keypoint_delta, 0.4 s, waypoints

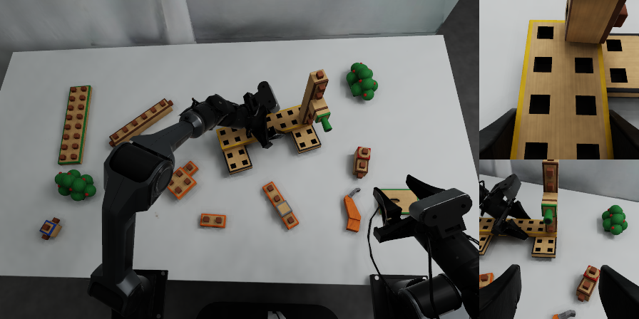R 235 609 178, -32 44 84, 94 4 33, 60. L 34 832 435, 66 73 17, 30 -4 -95, 63. Camera 869, -7 93 37, 100 8 0

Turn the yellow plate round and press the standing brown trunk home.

R500500499497500499505499502 L499496497488499558508493478
